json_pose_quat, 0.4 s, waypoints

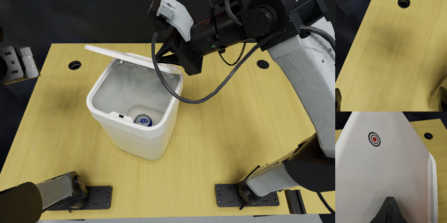R 227 5 404, 19 76 -62, 98 -20 6, 0. L 241 359 337, 52 20 -83, 35 -94 0, 97. Camera -87 -1 716, 50 -2 -86, -2 -100 1
{"right": {"position": [0.227, 0.005, 0.404], "rotation": [0.256, -0.689, -0.580, -0.352], "gripper": 0.000}, "left": {"position": [0.241, 0.359, 0.337], "rotation": [0.053, -0.942, -0.170, -0.285], "gripper": 0.097}}

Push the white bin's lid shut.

{"right": {"position": [0.182, 0.015, 0.376], "rotation": [0.256, -0.668, -0.615, -0.333]}, "left": {"position": [0.242, 0.359, 0.337], "rotation": [0.053, -0.942, -0.171, -0.286]}}
